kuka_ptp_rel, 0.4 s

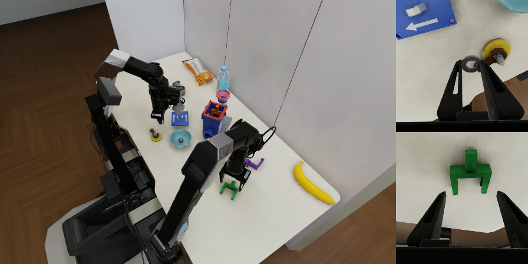R joints 9 123 -103 83 -6 -16, 297 -292 54, -17 -14 -98, 46 -88 5, 69. L joints -44 115 -95 72 -2 -2, 216 116 69, -2 1 -100, -67 -74 0, 25. Camera -15 -563 831, 34 54 -77, 85 -53 0

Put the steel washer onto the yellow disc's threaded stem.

R: GRIP(70.3)
L: PTP_REL {A1 -5.46, A2 -1.46, A3 3.19, A4 -1.66, A5 -0.06, A6 -6.23}
L: GRIP(0.0)
